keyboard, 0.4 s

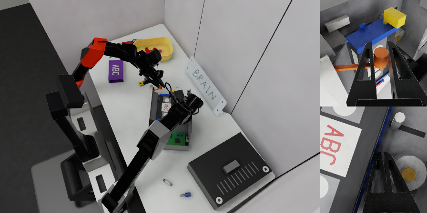R 88 1050 599, -18 74 64, 96 0 27, 0. L 4 1006 709, 59 78 -21, 79 -61 -6, 14. Camera 1157, 0 86 51, 100 0 0

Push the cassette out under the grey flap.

L> a9 r10 s1 l3 x14
